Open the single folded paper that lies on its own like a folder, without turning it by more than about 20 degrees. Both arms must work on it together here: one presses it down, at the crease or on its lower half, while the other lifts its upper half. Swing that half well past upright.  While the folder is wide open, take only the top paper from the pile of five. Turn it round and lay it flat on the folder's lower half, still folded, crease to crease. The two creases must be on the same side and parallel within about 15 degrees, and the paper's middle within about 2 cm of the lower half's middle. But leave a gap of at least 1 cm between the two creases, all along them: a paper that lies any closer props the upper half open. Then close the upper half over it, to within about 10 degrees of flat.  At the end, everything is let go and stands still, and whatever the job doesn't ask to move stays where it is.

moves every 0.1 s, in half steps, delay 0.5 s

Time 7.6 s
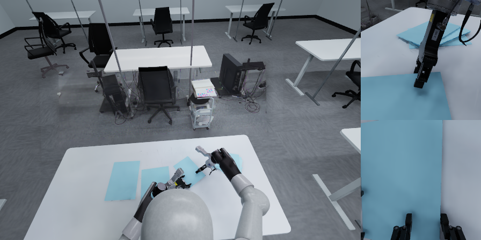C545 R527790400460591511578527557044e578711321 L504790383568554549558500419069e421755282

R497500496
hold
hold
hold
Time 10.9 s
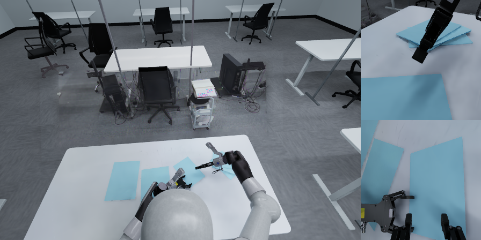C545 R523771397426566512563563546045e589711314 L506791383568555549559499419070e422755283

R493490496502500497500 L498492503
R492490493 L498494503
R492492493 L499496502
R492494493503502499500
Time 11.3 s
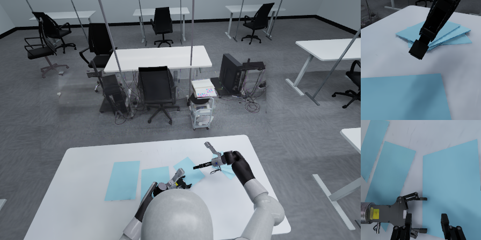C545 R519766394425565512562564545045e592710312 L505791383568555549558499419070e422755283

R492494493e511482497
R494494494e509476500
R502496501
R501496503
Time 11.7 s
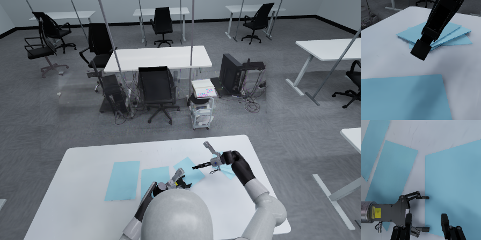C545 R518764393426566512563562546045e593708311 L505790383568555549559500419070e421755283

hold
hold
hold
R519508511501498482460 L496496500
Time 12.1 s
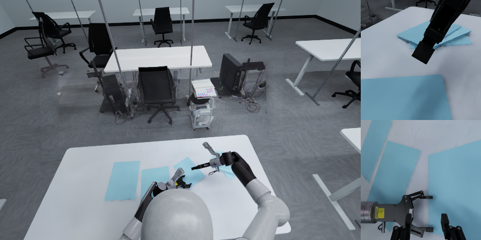C545 R516763391426566513563562546045e595707311 L505790384568555549559500419070e421755283

R539514520501496466460 L492494502501502498500
R540512527501494462467 L488496498
R538514526501494462487 L485500494
R535520524501494462500 L487504490
R536524522501494462500e464456532 L491506491
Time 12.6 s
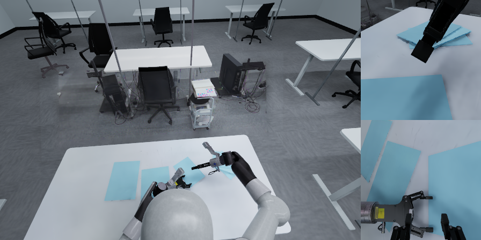C545 R517763392428568513565560546039e594705311 L505790384568555549559500419070e421755283

R530530519501494462500e459458532 L496504495
R533532523503494458500
R525538516502494460500
R518542512501494462500
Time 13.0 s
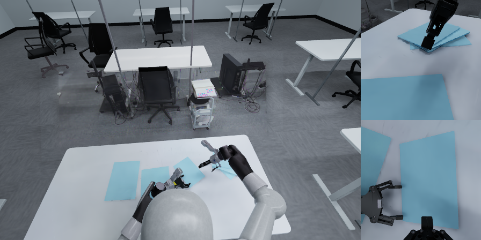C545 R526767396448585511577541549000e589700317 L503789383569554549558500418070e419754282

R514548508499494461500e438492529
R509550505499494461500e429488529
R506544506501494462500
R502536505502494467500
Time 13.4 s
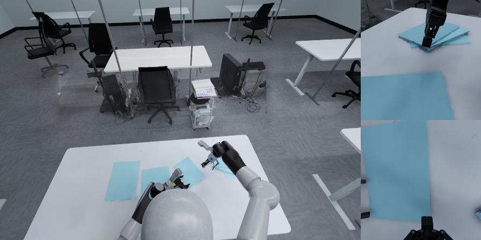C545 R534774400474596511584517552000e581694323 L502789382569554549558500418070e418755281

R499532502500494475500
R497528498499498486500
R496522495
R497518496e485492503
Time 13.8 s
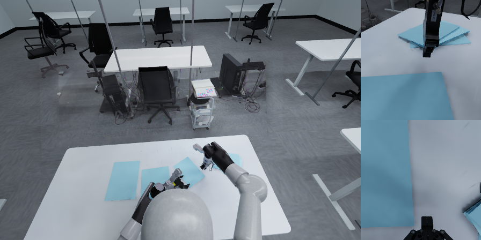C545 R537784401501599510583494555000e570693328 L502789382569554549558500418070e418755281

R497514498e484486505
R501506503
R501508503
R499508502
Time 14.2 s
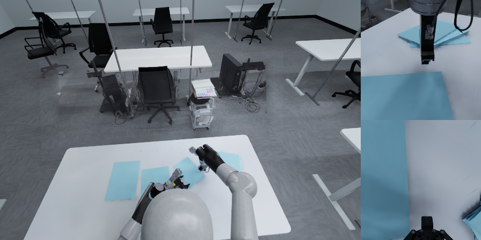C545 R537789402515598511580482557000e560694330 L502789382569554549558500418070e418755281

R497508501
R497506501e486490504
R497508501e486490504
R501502503
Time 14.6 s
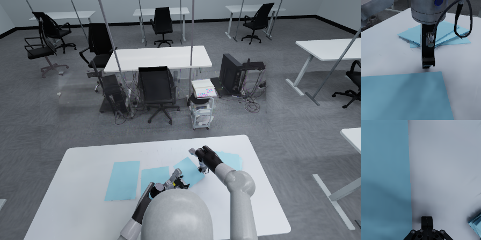C545 R537792401515598511580482557000e558693331 L502789382569554549558500418070e418755281

hold
hold
hold
hold
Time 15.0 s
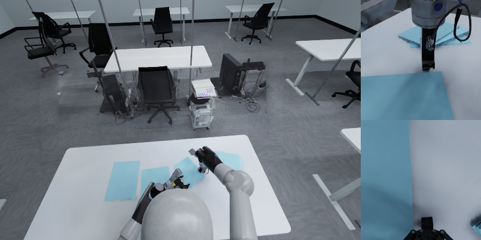C545 R537794401515598510581482557000e557693331 L502789382569554549558500418070e418755281

hold
R497498498
R495496497
R491496495
R491498492
R491498492
R492498493
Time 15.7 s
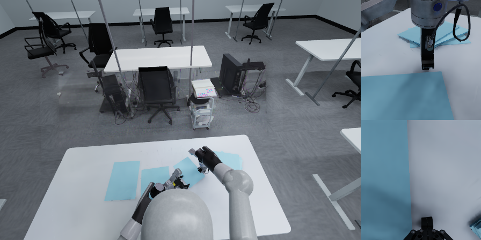C545 R537794402515598511580481557000e556693331 L502789382569554549558500418070e418755281

R494498494 L500502500
R496498495 L500504500
R497498496e495488502 L501506498
Re495486502 L501508498
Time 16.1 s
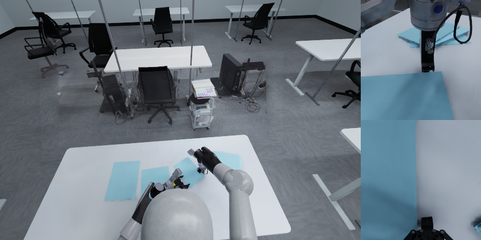C545 R535794400515598511580481557000e556693331 L502789382569554549558500418070e418755281

L502508501
L502508501
L503504499
hold
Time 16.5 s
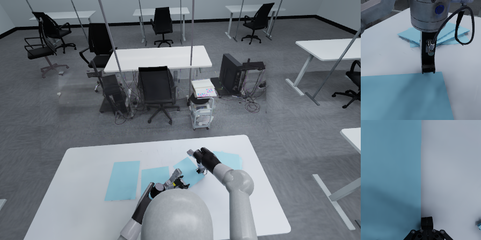C545 R534794400515598511580481557000e556692331 L502790382569554549558500418070e418755281

hold
hold
hold
R497498498499498502500 L504504500
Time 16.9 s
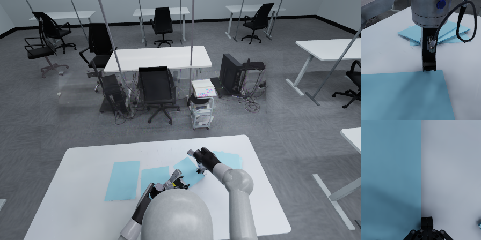C545 R534794399515598511580481557000e556691331 L501791382569554549558500418070e419755281

R495496497 L506506501
R497492498498500508500 L503504502
R498488499496500511500 L500504500
R500484500493500521500 L500504500
R503484504491500529500 L500504500
R514482508493504533500
R512482507495504534500
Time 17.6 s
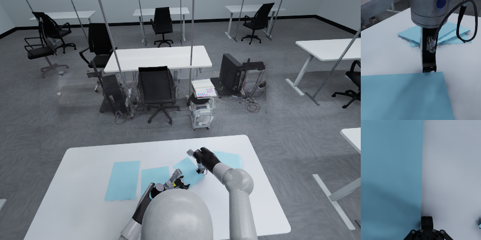C545 R534793399514598510580483558000e556690331 L502791383569553549558500419070e419755281

R510482503497504535500
R509484505497506535500
R508486502498506536500 L500502500
R506488501500508537500e548526483
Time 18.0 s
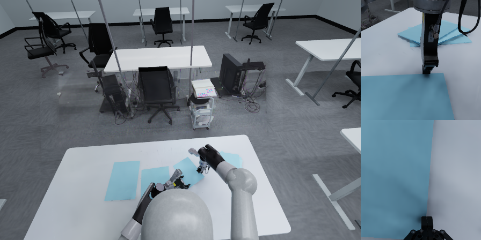C545 R531791398496600504580501559000e560689330 L503791383569553549558500418070e419755282

R505488498497510537500e546530482 L498500499
R502488497496512539500
R504488497496512537500
R504488497496512537500
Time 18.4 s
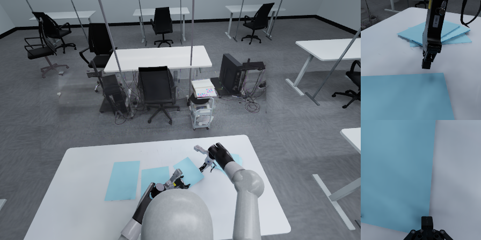C545 R531787398470595501578524558000e567689329 L503791383569553549558500418070e419755282

R499488497496514537500 L498498499
R497486494497516535500
R496484491495512525500
R493482487493506517500 L498498499
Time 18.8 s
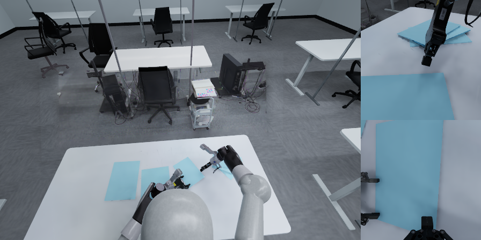C545 R529783397445584501572546553000e575694326 L503791383569554549558500418070e419755282

R486476488498502508500
R486474488503502499500 L498496499
R486470488505502496500 L500496500
R488472489503500495500e533486482 L499496502
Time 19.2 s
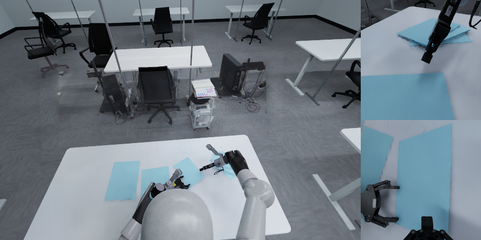C545 R528780396427568505562564545000e580699323 L503791383569554549558500418070e419755282

R491478491e525494484 L499496502
R493484496503502499500 L499496502
R497492496 L499496502
R497488496504502497500 L499496502
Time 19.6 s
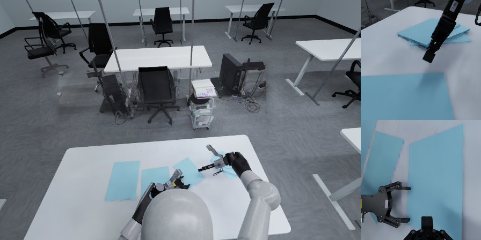C545 R524776394424565505560567544000e584697321 L502791382569554549558500418070e419755281

R497490496
R496488495505502498500
R497488496
R499490497
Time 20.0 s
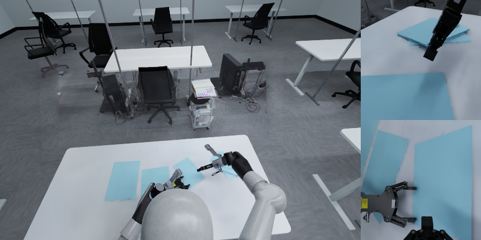C545 R522772392426567506562565545000e589695318 L502791382569554548558500418070e419755281

R502496501
R503498502
R505498503
R505498503
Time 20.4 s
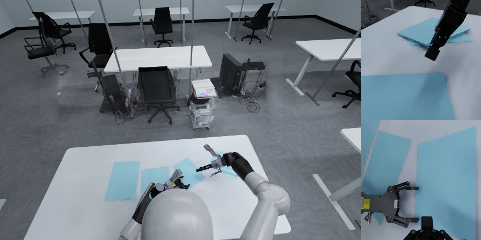C545 R520771391427568508563563546000e591693317 L502791382569554549558500418070e419755281

hold
hold
hold
R513508510501498482500 L494496499500504500500
R527514517502498467500 L487492499500508500500
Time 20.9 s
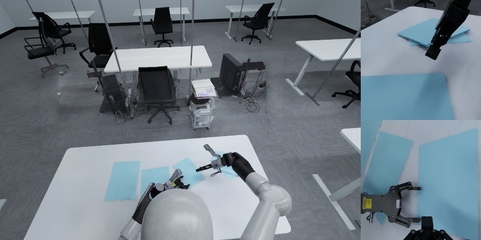C545 R520769390427568509563562546000e592693316 L502791382569554549558500418070e419755281

R524512523503496463500 L484494500
R523514520502494464500 L488498500
R522518519503494463500 L497502498
R523522520501496462500 L498506499
R518524517501496462500 L498508499
R516528516503494463500 L499510497
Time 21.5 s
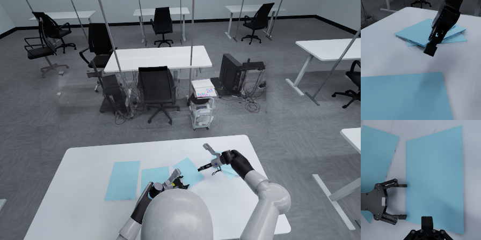C545 R525772392438578509572552547000e590690318 L501790382570554546555500417070e417754282

R512530511500494463500 L501512498
R512534511501496462500 L500512500
R507536508501494462500 L501510498
R503540502500494463500e429502524 L501510498
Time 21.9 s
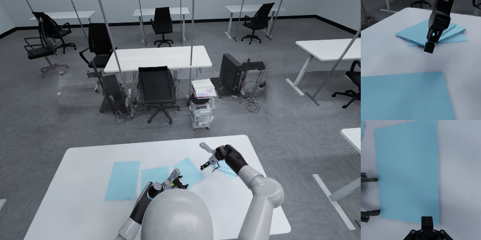C545 R530776396461592508582530549000e583687322 L500790382570554546555500416070e416754282

R502538501501494466500e427502521 L501510498
R501530503501494469500 L503508499
R499524502500496475500 L503508499
R495518497500498488500 L501508498
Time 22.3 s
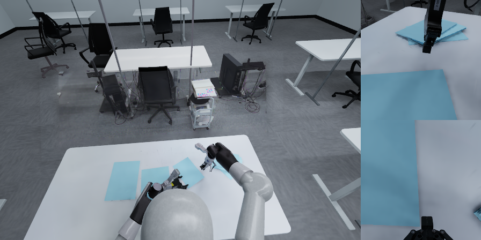C545 R535782399487599509586506551000e573687327 L499791382571553546555500416070e416754282

R495514497 L502508497
R497514498e486502501 L502508497
R497516498e485502503 L503508499
R497512501 L503508499
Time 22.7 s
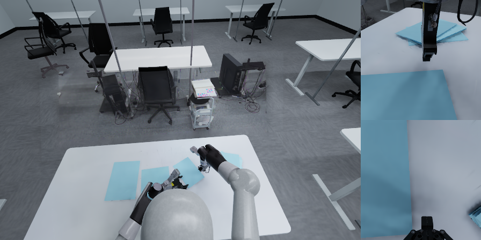C545 R536788400510599509583486554000e561688330 L500791383571553547555500416070e416754282

R495510502 L501508498
R492512498 L499508497
R493510496 L499508497
R495506497 L499508497
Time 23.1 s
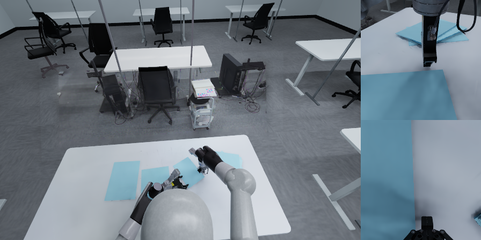C545 R535791399513599509583484554000e558690331 L500791383571553547555500417070e417754282

R494504499 L499508497
R494504499 L497508496
R496504500 L497508496
R496502500 L499508497
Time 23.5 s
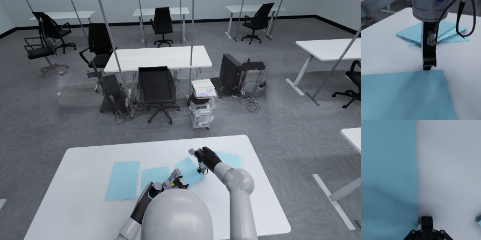C545 R535793399513599509583484554000e556690331 L500791383571553547555500417070e417754282

R496502500 L499508497
L497508496
L497508496
L499508497
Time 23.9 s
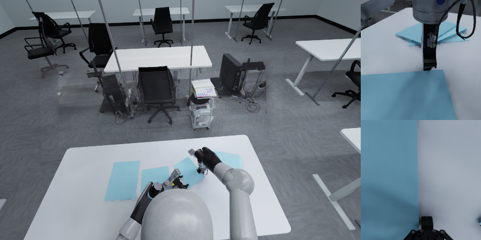C545 R535793399513599509583484554000e556691331 L500791383571553547555500417070e417754282

L499508497
L497508496
L497508496
L499508497
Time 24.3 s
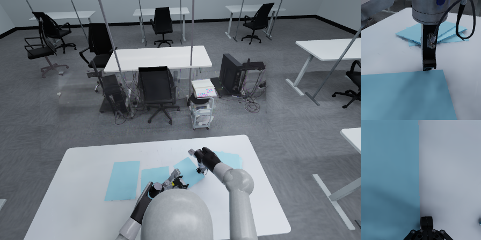C545 R534794399513599509583484554000e556691331 L500791383571553547555500417070e417754282

L499508497
L499508497
R498500499 L499508497
R497500498 L501508498
L501508498
R497496498 L501508498
R497494498 L501508498
R497490498 L501508498
R497486496 L501508498
R499484497 L501508498
R499484497 L501508498
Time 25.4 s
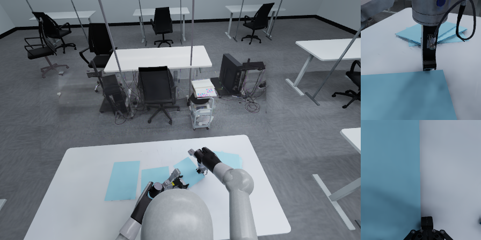C545 R534794399514599509583484554000e556691331 L501791383571553547555500417070e417754283

R498490499 L501508498
R502488501 L501506498
R503486499 L501506498
R503488499 L501506498
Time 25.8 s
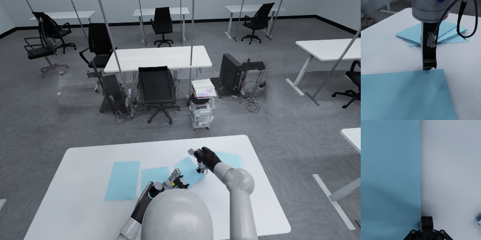C545 R534792399514599510582483554000e557689331 L501791383571553547555500417070e418754283

R503488499 L501506498
R503486499 L501506498
R502488501 L501506498
R503494499 L499506497
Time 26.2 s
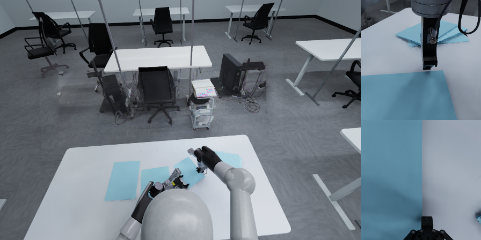C545 R534790399513599509582484554000e557688331 L501791384571553547555500417070e418754283

R503496499 L499506497
R503498499 L499506497
R503498499 L499506497
R504498500 L499506497
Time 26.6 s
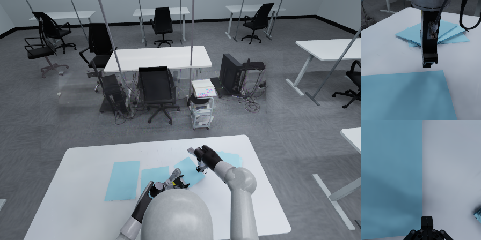C545 R533788399513599509582484554000e558687331 L502791384571553547555500417070e418754283

L499506497
L499506497
L499506497
L499506497
L499506497
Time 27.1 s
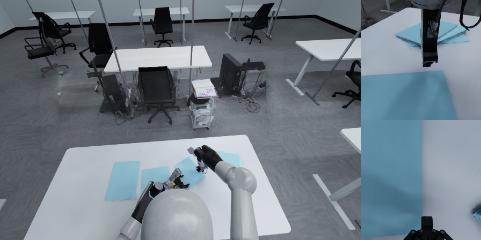C545 R534787399513599509582484554000e558686331 L502791384571553547555500417070e418754283

L499506497
L499506497
L499506497
R498500495490500513540 L499506497
R499500490481500526540 L499506497
R499504493482502529537 L499506497
R491510492485502523517 L499506497
R489512491488500516506 L499506497
R491514495495500509500 L499506497
R495516497 L499506497
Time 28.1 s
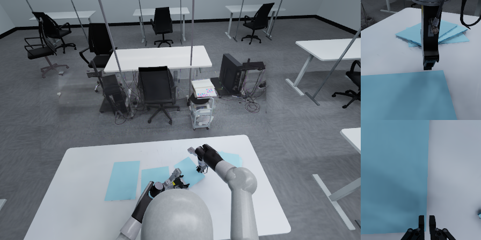C545 R532787397506600504583493556017e558687331 L502791384571553547555500417070e418754283

R494514499499500502500 L499506497
R496510500 L499506497
R497512501e500520500 L499506497
R499512502e501520498 L499506497
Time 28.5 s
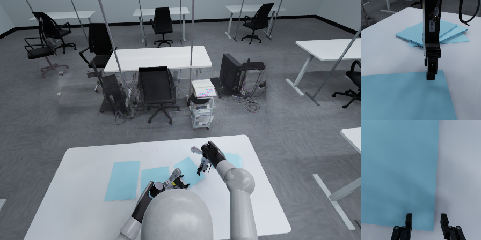C545 R531788395490599494583511555043e557690331 L502791384571553547555500417070e418754283

R497512498 L499506497
R500508500 L499506497
R502506501 L499506497
R500506500 L499506497
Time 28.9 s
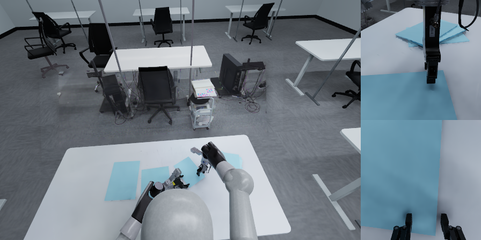C545 R530790395490599493583513555044e556692331 L502791384571553547555500417070e418754283

R500506500 L499506497
R500506500 L499506497
R500506500 L499506497
R501506498 L499506497
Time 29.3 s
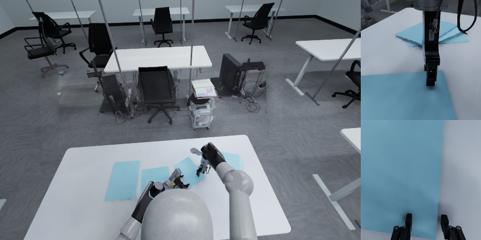C545 R530792395489599493583513554044e557694331 L502791384571553547555500417070e418754283

R499504497 L499506497
R499504497 L499506497
R499504497 L499506497
R499504497 L499506497
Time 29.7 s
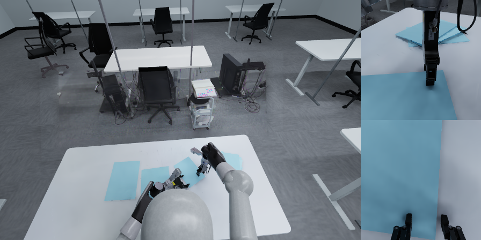C545 R530792395489599493583513554044e557694331 L502791384571553547555500417070e418754283

R499504497 L499506497
R499504497 L499506497
R499504497 L499506497
R499504497 L499506497
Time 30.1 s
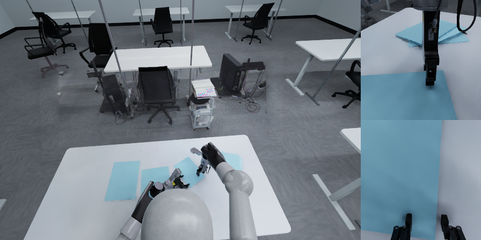C545 R530792395489599493583513554044e556694331 L502791384571553547555500417070e418754283

R499500497 L499506497
R499496497 L499506497
R497496496 L499506497
R497498498 L499506497
R495498497 L499506497
R493498496 L499506497
R497498498 L499506497
L499506497
L499506497
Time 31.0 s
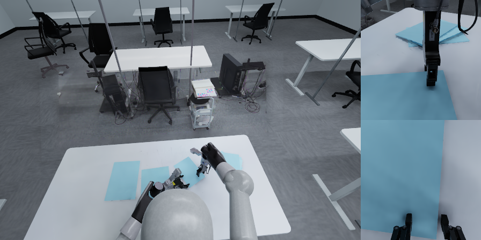C545 R530792395489599493583513555044e557693331 L502791384571553547555500417070e418754283

L499506497
L499506497
L499506497
L499506497
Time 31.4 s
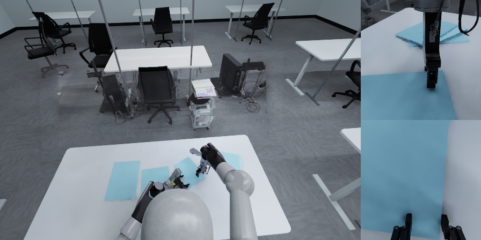C545 R529791394489599493583513555044e557693331 L502791384571553547555500417070e418754283

L499506497
L499506497
L499506497
L499506497
L499506497
L499506497
R500498500 L499506497
L499506497
R498500499 L501506498
L503506499
L503506499
L503506499
R498498499 L501506498
R498496499 L501506498
R498492499 L500506500
R497488501 L502506501
R501486503 L500506500
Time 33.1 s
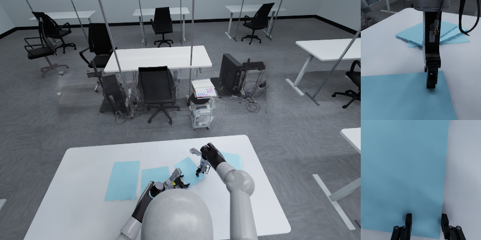C545 R529791394489599493583513555044e558693331 L502791384571553547555500417070e418754284

R499484502 L501506498
R500484500 L501504498
R499484502 L501504498
R502490501 L499504497
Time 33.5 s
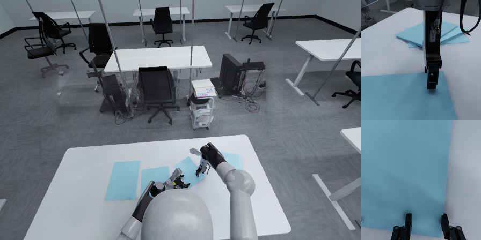C545 R529791394489599493583513555044e558692331 L503791384571553547555500417070e419754284

R499490502 L499504497
R500488500 L501504498
R497486501 L501504498
R499492502 L501504498
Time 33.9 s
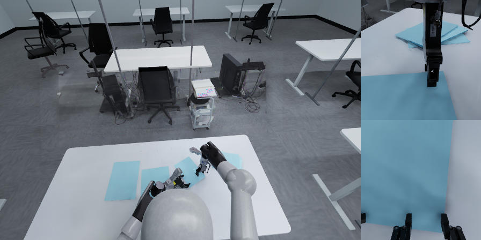C545 R528788394489599493583513555044e559691331 L503791384571553547555500417070e419754284

L498504499
L498504499
L498504499
L499504497
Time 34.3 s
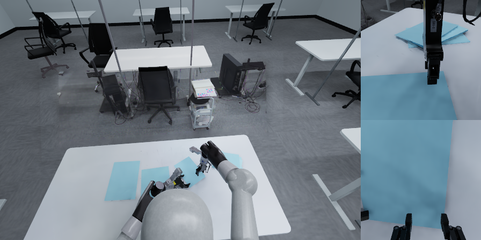C545 R528785394489599493583513555044e559689331 L503791384571553547555500417070e419754284

L499504497
L498504499
L498504499
L498504499
L499504497
L498504499
L498504499
L498504499
R512508507 L499500497
R522516514 L499496497
R521520512 L499494497
R508522502 L493494496
R499522497 L490496494
R496520495 L489496496
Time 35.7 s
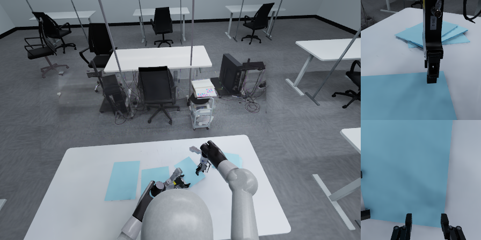C545 R528785394489599493583513555044e560689331 L503791384571553547555500417070e419754284

R495516497 L487496495
R493512496 L484496496
R495510497 L488496498
R493506496 L493500501
